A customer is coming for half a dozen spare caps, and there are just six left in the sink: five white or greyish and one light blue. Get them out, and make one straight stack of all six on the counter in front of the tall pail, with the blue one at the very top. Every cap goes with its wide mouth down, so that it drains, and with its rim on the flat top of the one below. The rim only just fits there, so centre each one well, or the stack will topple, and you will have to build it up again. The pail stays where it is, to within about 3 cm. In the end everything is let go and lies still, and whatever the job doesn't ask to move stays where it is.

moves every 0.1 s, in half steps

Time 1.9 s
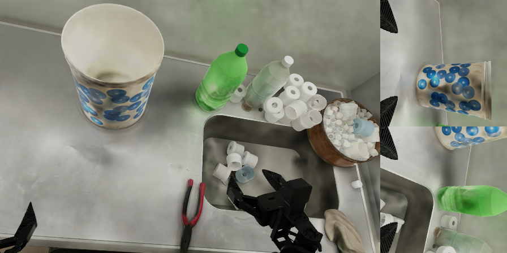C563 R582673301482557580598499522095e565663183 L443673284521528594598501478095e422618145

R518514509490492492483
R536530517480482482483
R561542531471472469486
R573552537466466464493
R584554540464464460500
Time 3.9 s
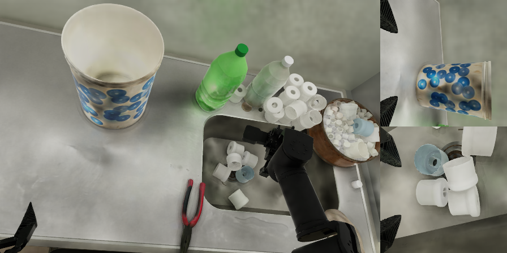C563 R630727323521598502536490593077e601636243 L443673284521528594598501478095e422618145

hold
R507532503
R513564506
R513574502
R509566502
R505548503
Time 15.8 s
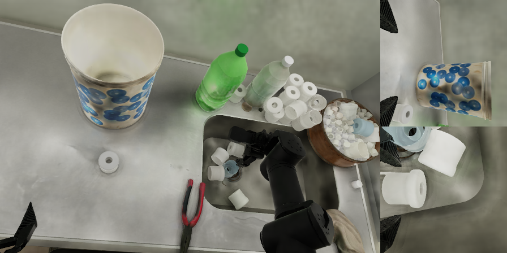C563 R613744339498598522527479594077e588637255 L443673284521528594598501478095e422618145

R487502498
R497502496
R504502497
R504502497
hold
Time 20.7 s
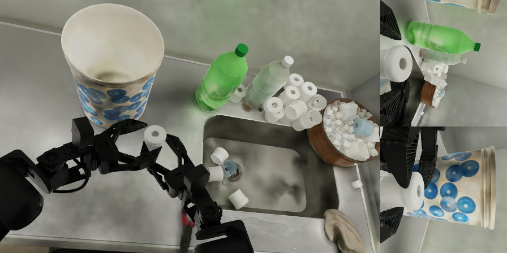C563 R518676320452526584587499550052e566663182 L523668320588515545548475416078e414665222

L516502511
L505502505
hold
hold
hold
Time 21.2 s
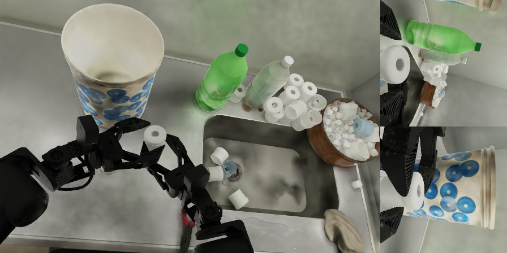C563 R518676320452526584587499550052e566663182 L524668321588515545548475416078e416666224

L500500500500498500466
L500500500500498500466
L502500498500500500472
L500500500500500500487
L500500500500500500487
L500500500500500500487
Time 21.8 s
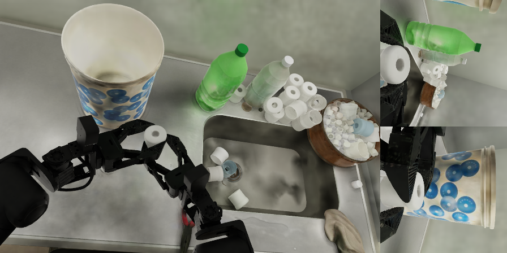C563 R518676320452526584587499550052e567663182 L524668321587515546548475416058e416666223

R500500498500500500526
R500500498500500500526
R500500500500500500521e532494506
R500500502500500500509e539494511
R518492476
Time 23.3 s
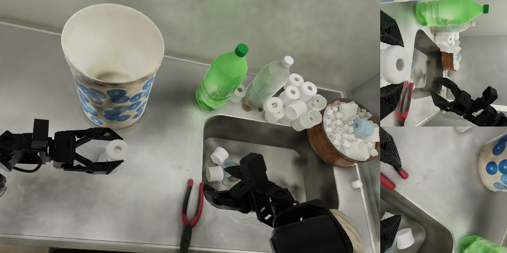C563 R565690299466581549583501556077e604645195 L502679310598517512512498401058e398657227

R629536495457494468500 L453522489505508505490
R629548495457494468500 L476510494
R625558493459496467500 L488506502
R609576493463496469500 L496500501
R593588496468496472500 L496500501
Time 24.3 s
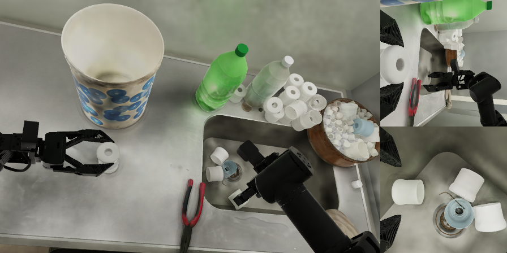C563 R605726292500600493579504561077e614628229 L496682309598519509509500400058e395655226

R501506506
R499500506
R499500506
R501500504
R501500504
R501500506
R501498506
R501500504
R501500504
R501498504
R501498504
R501500504
R501500504
R501500504
R501530506 L499518504500500498490
R500562508 L499536506501500496490
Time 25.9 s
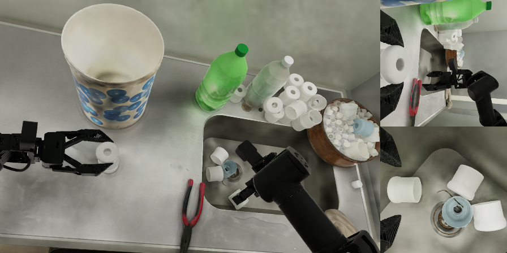C563 R606730293501600494579503561077e612630230 L495684309598518509509501400058e396656226

R496576499 L503540505
R497574495 L504534501
R499556494 L504520499
R499540494 L504516499
R498520498 L504508499
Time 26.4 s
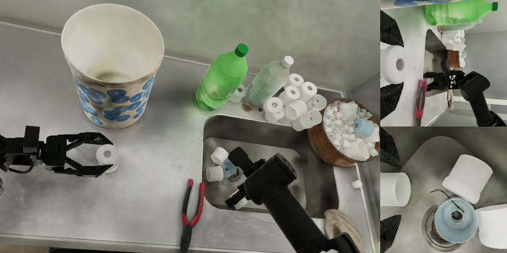C563 R605743293501600494579503561077e607637231 L495690310598517509509501400058e399658227

R500508498 L504504499
L504502497
L504502497
L504502499
L504502499
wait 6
R500500500500500500462 L500500500500500500521
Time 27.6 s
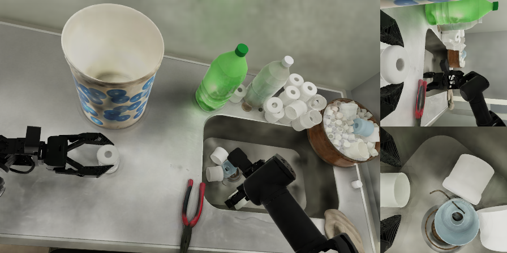C563 R605744293501600493579503561077e607637231 L496690310598517509509501400058e400658227

R500500500500500500462 L500500500500500500521
R500500500500500500469 L500500500500500500518
R500500500500500500486 L500500500500500500508
R500500500500500500487 L469490496
R500500500500500500487 L438482494
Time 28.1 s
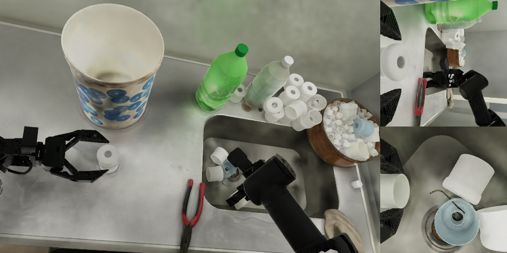C563 R605744293501600494579503561053e607637231 L493689309598517508508500400078e398657227

R500470502 L428470496515506511500
R498438502 L439462492528512519500
R492400510503502505490 L482458493544520526500
R485380515504504509490 L517468493549524533500
R464378524506506519490 L537460493551526533500
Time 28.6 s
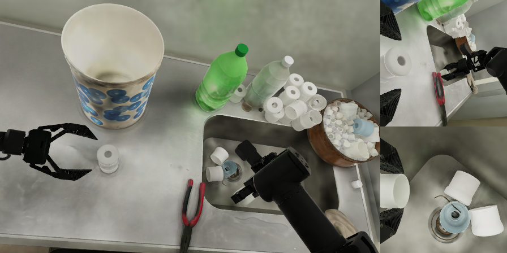C563 R601725293495600494580508559053e612630230 L487682307593537502490531406078e389650229

R442382528506510531490 L536460495553526532500
R434386527507512535490 L537462493553526532500
R433386530509514535490 L537462493553526532500
R422394530507514537490 L537462493551528533500
R418400529508514539490 L537462493552528535500
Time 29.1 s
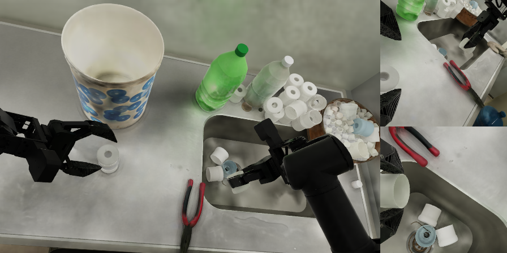C563 R585700299466594501581529551053e616625228 L494676306580560505459560431078e388646237

R402414532509514543490 L539462492553526532500
R392424534507514546490 L543460489553528532500
R385444537507516547490 L543462489551528533500
R387454545509518545490 L543458491551528531500
R377464539507516547490 L541460490551528533500
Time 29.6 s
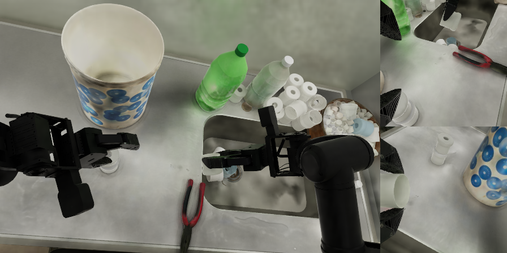C563 R555681309431571515569558544053e609634230 L503667305558578524424562479078e395644250

R372468536506514550490 L543462489551528533500
R372468536506516550490 L543466491551528531500
R369466536506516550490 L542472494551528533500
R382468532505514546490e438556486 L535488501547526529500
R395472527504512542490e455538480 L530502506540524527500
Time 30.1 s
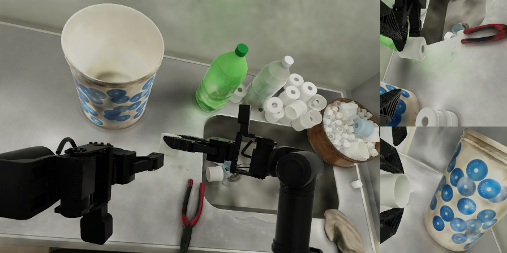C563 R526673319412539529548578541053e592652230 L512662305544577546410540519078e405643262

R431490514501508526490 L516514511529516521500
R444492505502504518490 L514514509521512512500
R472494504502502510490 L507508505509506506500
R489496498e508496498 L502504498
Re514492499
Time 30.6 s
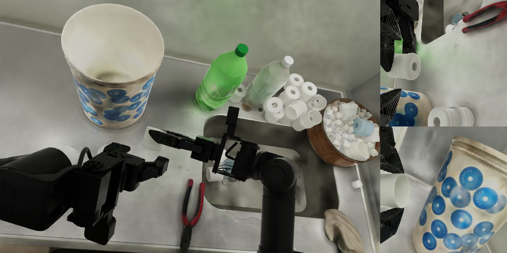C563 R516671321409525534538583540053e587656227 L514664307540574554409526532078e408642265

R502504498
hold
hold
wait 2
L507524517498504502500
L517548535496506503500
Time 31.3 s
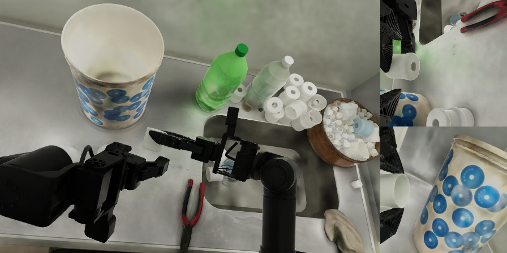C563 R516671321409526533539583540053e587656227 L515667308541575552410526534078e409642265

L521554543
L524550536
L521538524
L516530517
L508514509
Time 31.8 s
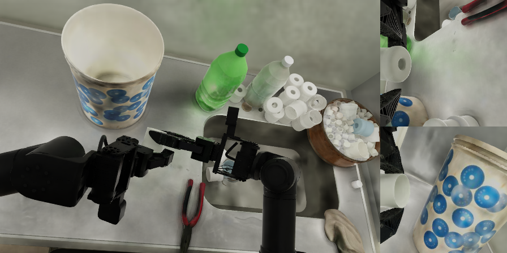C563 R516671321409526533538583540053e587656227 L520677316541575552409526534078e412644266

L502506502
hold
hold
L502500500500502500466
L502500500500502500466
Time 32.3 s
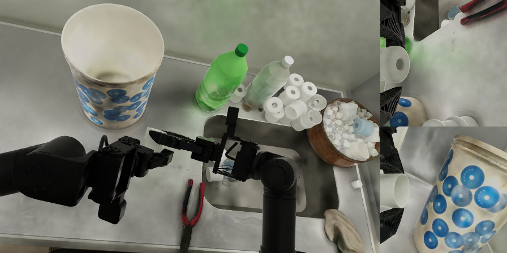C563 R516671321409526533538583540053e587656227 L520677316541575551410526534073e413644266

L500500502500500500472
L500500502500500500488
L500500502500500500489
L500500502500500500489
R500500498500500500525
R500500498500500500525
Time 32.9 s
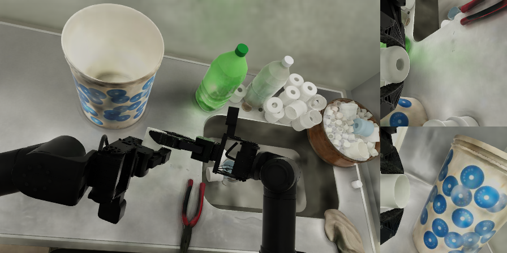C563 R516671321409526533538583540056e587656227 L520677316541575551410526535056e413644266

R500500500500500500521
R502502500500500500509e522486500
R532492487e546474487
R569492476
R603504484493514487500 L495506483491494494490
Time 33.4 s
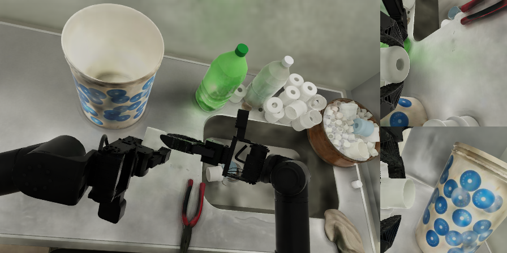C563 R524669319410526534539584539078e595651223 L520678315541576551410527534056e412644265

R621520494487528478500 L487512468483490487490
R624544508481542467500 L481506475471482479490
R616560520476550462500e524488448 L480496492462478473490
R609564523472552463500e524486458 L480486504460474471490
R611576517469550459500 L479488506460474471490
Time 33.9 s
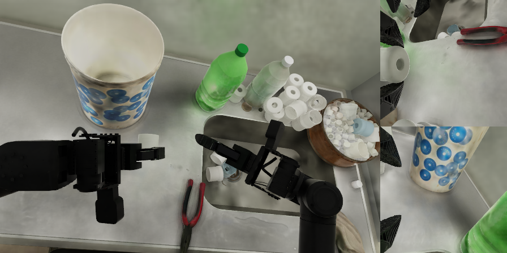C563 R551679323438555555569572505078e601649214 L518677310550579536414549511056e408647259

R607572517466544460500 L480488504460476471490
R606570520462542463500 L477490507460474471490
R609572527460540463500 L479490506460474471490
R604578528460536465500 L478492504460474471490
R590590531463530469500 L478492504460474471490
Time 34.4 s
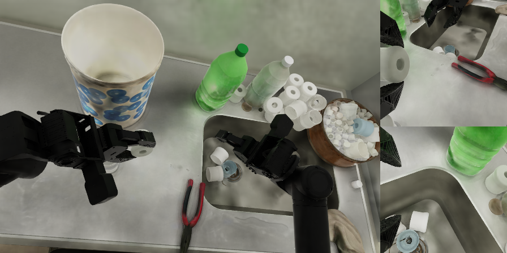C563 R583702328488590542581534452078e601646223 L514673310567572518435568468056e404650251

R576602534464526473500 L478492504458474472490
R553602530469520480500 L480492504458476472490
R536594529476514484500 L480490504460476471490
R523570522484508489500 L480490504460474471490
R513548516488506492500 L480490502458474472490
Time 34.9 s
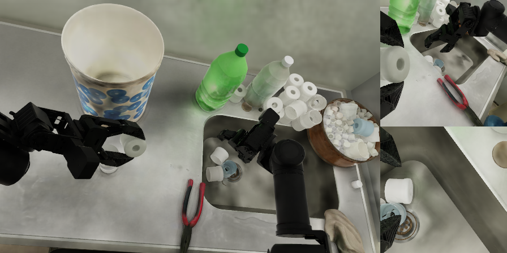C563 R595726333508598521576508436078e594644242 L510670310581558509463562431056e402655242

R507520513495504497500 L478492502457476470490
R499504506 L476494503459476469490
L470500504460474471490
L469500500460474471490
L465502499458476472490
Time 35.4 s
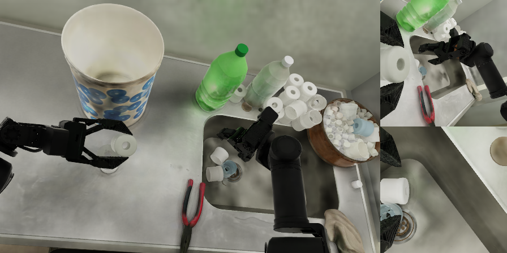C563 R596727335509598520575507435078e592643245 L504668310593536509495537407056e403659229

L461504500458476472490
L460506502460476471490
L459508500460476471490
L466508503467480480490
L474508501477486486490
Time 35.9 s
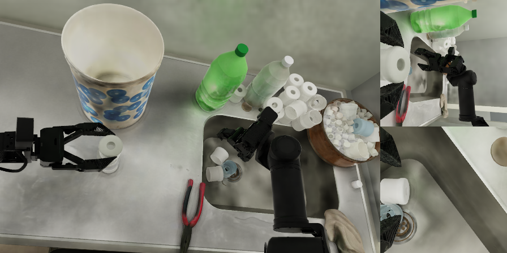C563 R596727334509598519575506435078e592643245 L497669310597520517516504401056e405662217

L488500500490492492490
L494502501
hold
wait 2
R503532504 L496516503
R504562509498500498500 L495532505502500502490
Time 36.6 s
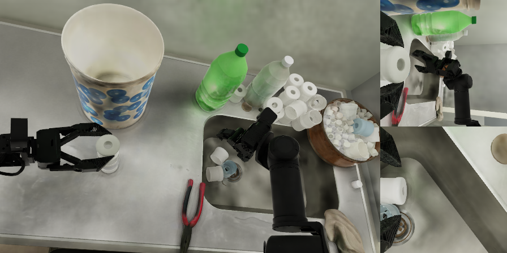C563 R597731335509598519575506435078e591642247 L495670310597517520520501402056e406663215

R502572510 L496540503
R499562516 L500532500
R502544512 L502522498
R500530510 L502516498
R492514500 L504508497
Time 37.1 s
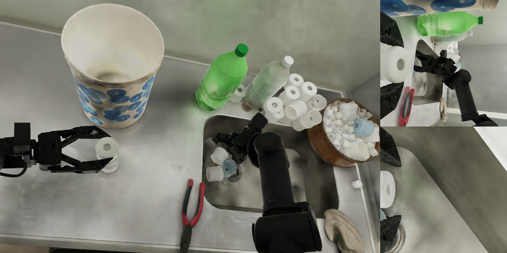C563 R597744337510598518575505435078e584639256 L494676311596517520520501402056e407663215

R483502487 L504506497
R482502479 L502502498
R489504474
R493504483
R498504492
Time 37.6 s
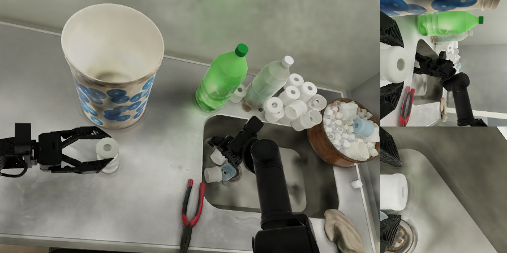C563 R593745333509598518576505435078e586644250 L494676311596517520520501402056e407663215

hold
R504498501
R504498501
hold
hold
hold
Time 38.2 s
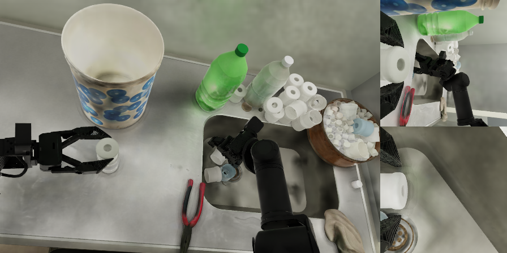C563 R593745333509598518576505435078e586644249 L495676310597517520520501402056e407663215

R500500500500500500466 L500502500500500500523
R500500500500500500466 L500502500500500500523
R500500500500500500472 L500500500500500500519
R500500500500500500488 L500498500500500500508
R500500500500500500489 L473490495
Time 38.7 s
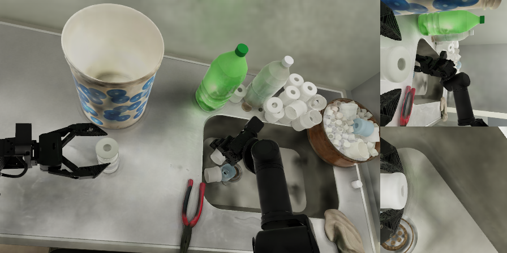C563 R594744333509598518576505435055e586644249 L494677310597517519519500402078e406663214

R500500500500500500489 L447482488
R498468498 L412484489
R497434496 L398488488
R489400496509492504490 L401512493
R482382489516486507490 L414534499
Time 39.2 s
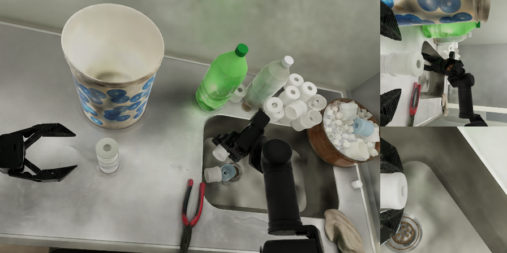C563 R591729333506597522577509437055e592645242 L474675307597517519519501402078e398658210

R466380484529472511490 L437534500
R450384483540460515490 L454522503
R442388477544456514490e548500403 L476510503
R442388475544456514490e540494413 L488502502
R434396474544456516490 L496498501
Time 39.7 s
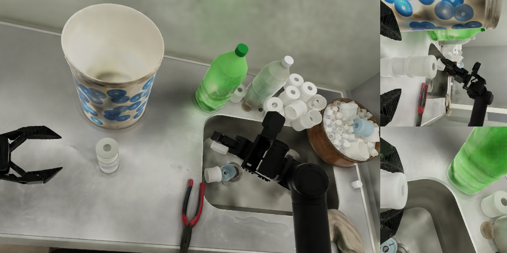C563 R576700331482584551589536473055e603645222 L467680307597518519520500402078e397658209

R432402475544454516490 L496498501
R423418472544454516490 L496498501
R417428472544454518490 L496498503
R406446468544454518490 L496498503
R402458469544456516490
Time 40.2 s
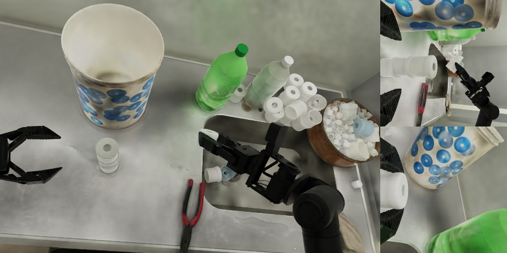C563 R553675326441547565579550535055e606644206 L467680307597518519520500402078e397657209

R393466464542454518490
R389468465542452518490e473526487
R389468467542454518490e464536505
R389464473543456522490
R389462473543454522490
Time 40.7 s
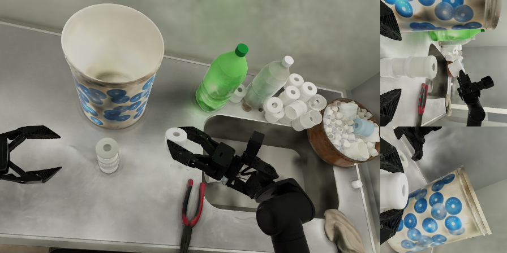C563 R525664318411511545546535582055e599650206 L466680307596518520520500402078e397657209

R387464476543454520490
R379464477545454520490
R371466477545456520490
R375480478534466516490
R384492480523474512490e411532552
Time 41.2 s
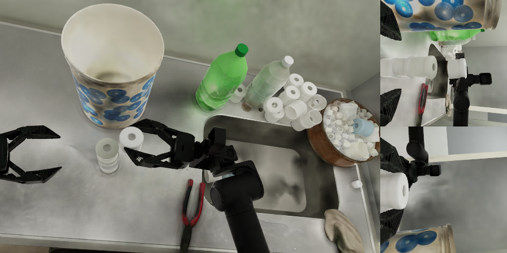C563 R499658312401488512511508599055e584659220 L466679307596518520520500402078e397657209

R413498485516482509490e431522534
R437496490510490508490
R469500496505494503490
R487500496
hold
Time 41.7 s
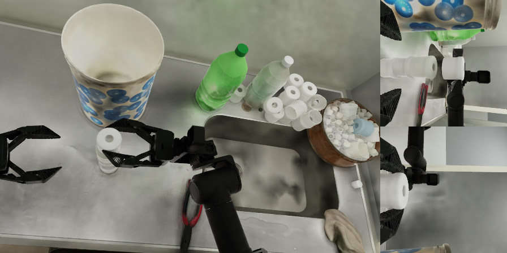C563 R486658309402483502502500600055e574662226 L466679307596518520520500402078e397657209

hold
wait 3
R494514501500500498490
R491526504501500496490
R492528502
R496522501
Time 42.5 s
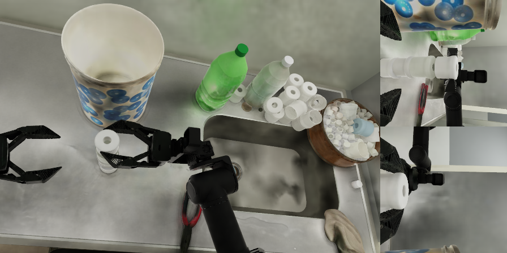C563 R485663309401484501501499600055e573662227 L466679307596518520520500402078e397657209

R500518500
R500514500e511494506
R500506500e513494506
R502506502
hold
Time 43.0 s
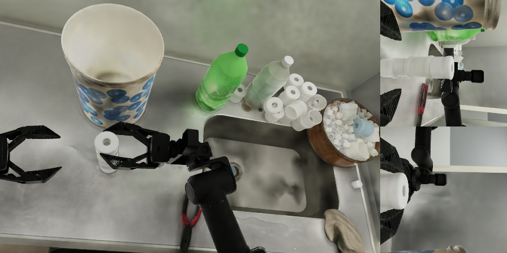C563 R485665309401484501501499600055e573662228 L466679307596518520520500402078e397657209

hold
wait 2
R500500500498500500523
R502500500498500500523
R502500500500500500519
R502500500500502500508
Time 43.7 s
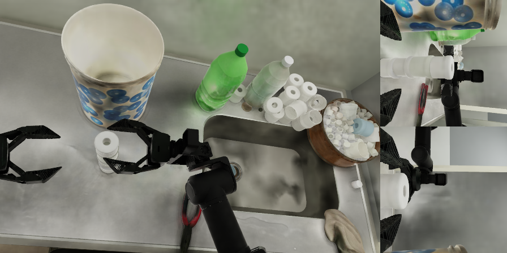C563 R485665309401484501501500600076e575661227 L466679307596518520520500402078e397657209

R535500499
R569502498e539488492
R609514505503500483500e568474493
R629530505506500466500
R640538509512500449500
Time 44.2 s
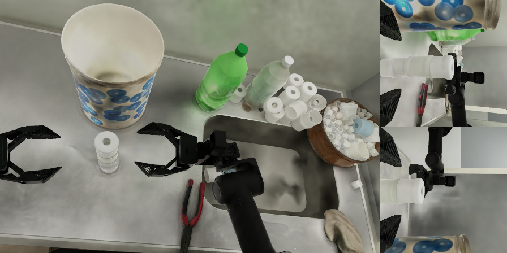C563 R506669309400500501501498600077e587656226 L466679307596518520520500402078e397657209

R638550507515498434500
R638550509514498428500
R638548509513498430500
R638548507510496429500e558440497
R636550506508496429500e546446497
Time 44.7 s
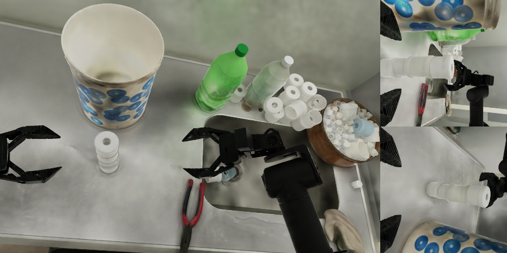C563 R538684310416554500494490599077e606641225 L466679307596518520520500402078e397657209

R633544510509498431500
R636548508504500430500
R629552505502500430500
R625558504500498431500
R607578503499498435500
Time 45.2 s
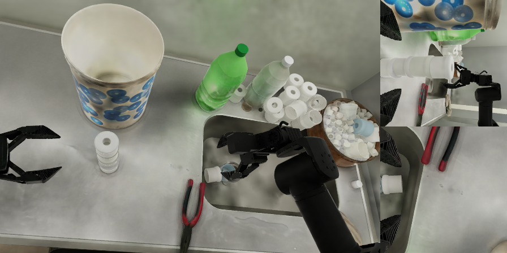C563 R576700313471596503488493599077e613630227 L466679307596518520520500402078e397657209

R589596505498500441500
R551606500497500456500
R524606499496500468500
R510582498496500478500
R502560500497500486500
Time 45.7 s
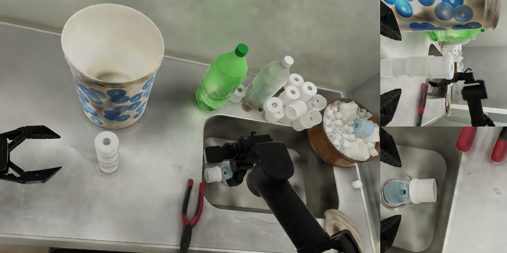C563 R588723312504600501487500599077e607636232 L466679307596518520520500402078e397657209

R499528504501500494500
R496508501
R496498503
R496498503
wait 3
R492530500500494500500
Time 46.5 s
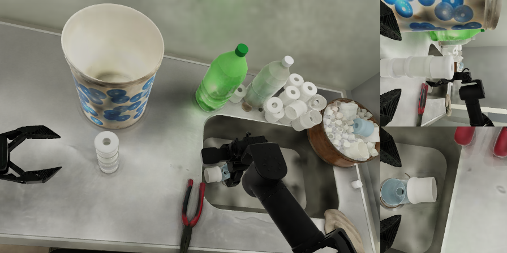C563 R588727313507600501486500599077e605638233 L466679307596518520520500402078e397657209

R485562499500488500500
R490576492498492500500
R499572494
R503556495
R501542496
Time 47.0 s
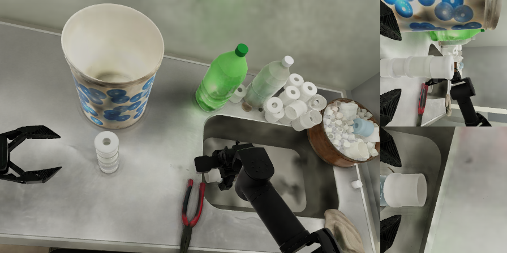C563 R587742313507600501482500598077e601642235 L466679307596518520520500402078e397657209

R500520500
R500506500
hold
hold
hold
R498500500500500500466
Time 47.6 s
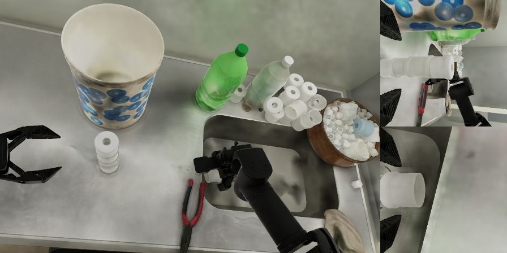C563 R587744313507600501482500598075e600643235 L466679307596518520520500402078e397657209

R500500500500500500466
R500502500500500500473
R500502500500500500489
R500502500500500500489
R500502498500500500489
R500466498
R498430498
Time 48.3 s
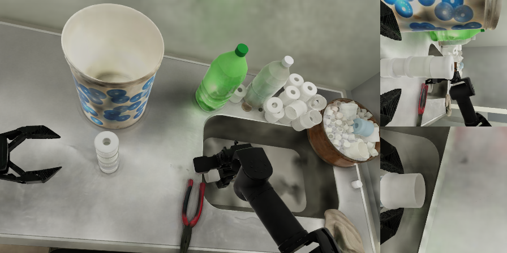C563 R586742312507600501482501598055e600642235 L466679307596518520520500402078e397657209

R495390503508492498490
R491370504516484497490
R478362500531468494490
R471362500545456491490
R464366491547450491490
